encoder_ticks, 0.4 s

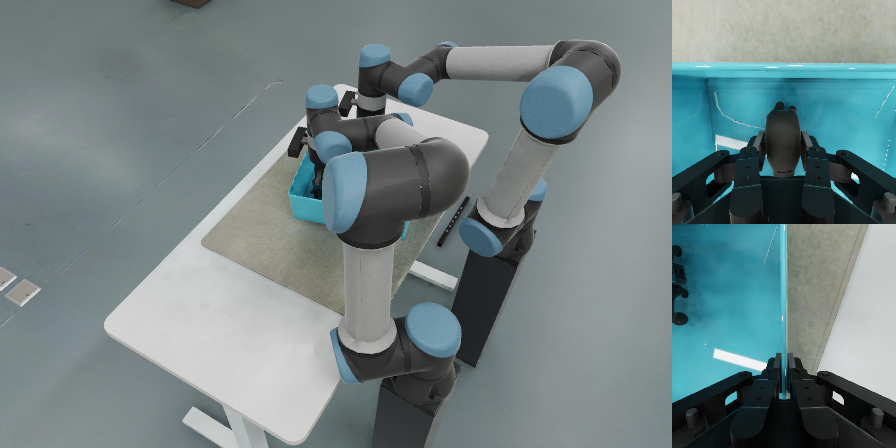R joints -190 -98 121 -110 -85 -29, 412 -163 80, -4 8 -100, 33 -94 -9, 4. L joints -225 -83 111 -118 -90 -64, 450 -5 53, -1 0 -100, 34 -94 0, 32. Camera -148 824 1073, 37 -55 -75, -83 -56 0
-111,934,3422,795,1076,1719,4,-510,1108,3308,707,1022,1316,32

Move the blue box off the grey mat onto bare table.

-111,934,3422,795,1076,1719,0,-510,1116,3318,689,1022,1316,0
